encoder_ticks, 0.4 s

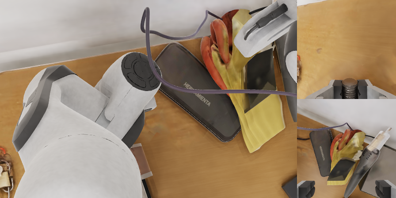R joints 0 -38 1 -159 0 119 46, 324 -227 307, -3 -1 -100, 0 -100 1, 78. L joints -8 15 -10 -145 52 146 -5, 414 120 78, 10 38 -92, -23 -89 -40, 19. Camera 246 96 913, 17 -11 -98, -57 -82 0
2045,1620,2059,239,2050,3407,2568,78,1958,2220,1935,403,2644,3714,1986,19

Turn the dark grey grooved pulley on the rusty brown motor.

2045,1620,2059,239,2050,3407,2568,78,2241,2223,1738,331,2165,3914,2508,14
